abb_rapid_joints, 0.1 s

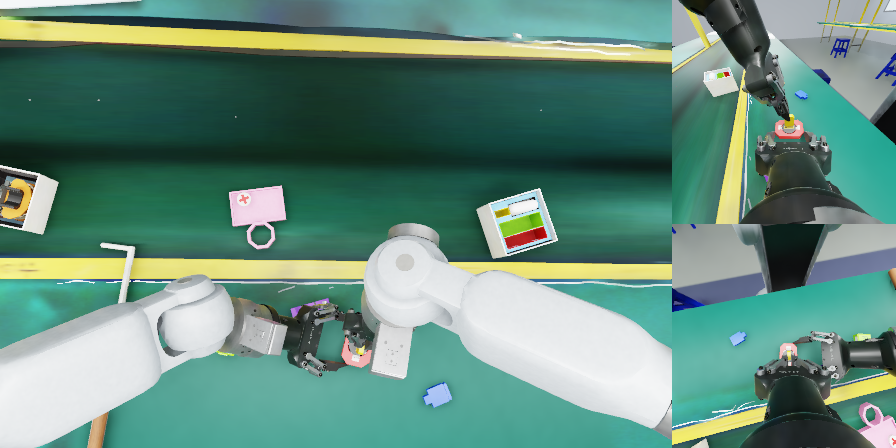R joints 15 62 -82 91 4 20 -69, 342 -79 56, -33 8 -94, 22 97 1, 7. L joints 2 -52 81 -87 -43 -2 33, 342 -62 16, -18 -74 -64, -97 24 0, 68. Camera 430 12 868, 13 -6 -99, 0 -100 6
T_ROB_R: MoveAbsJ [14.8,62.1,-81.6,91.0,4.1,19.5,-69.1], vmax, fine, tool0;
T_ROB_R: g_MoveTo 7.5;
T_ROB_L: MoveAbsJ [2.0,-52.3,81.2,-87.0,-43.4,-1.6,32.6], vmax, fine, tool0;
T_ROB_L: g_MoveTo 67.7;

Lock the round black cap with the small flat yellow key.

T_ROB_R: MoveAbsJ [14.5,62.2,-82.2,90.6,3.7,19.7,-68.6], vmax, fine, tool0;
T_ROB_R: g_MoveTo 0.0;
T_ROB_L: g_MoveTo 26.7;
